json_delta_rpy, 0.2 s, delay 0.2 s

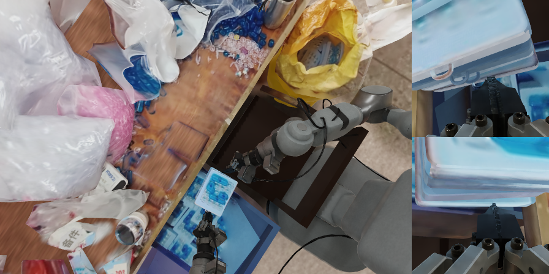R 467 156 31, 35 62 -70, 90 -4 42, 0. L 437 298 22, 31 -59 -74, -92 2 -40, 0. Camera 546 129 959, 4 -4 -100, -83 -55 -1

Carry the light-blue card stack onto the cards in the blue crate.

{"right": {"position": {"x": -7.2, "y": 17.4, "z": -9.0}, "rotation": {"roll": 0.1, "pitch": 0.1, "yaw": 0.7}}, "left": {"position": {"x": -8.5, "y": 17.0, "z": -8.8}}}
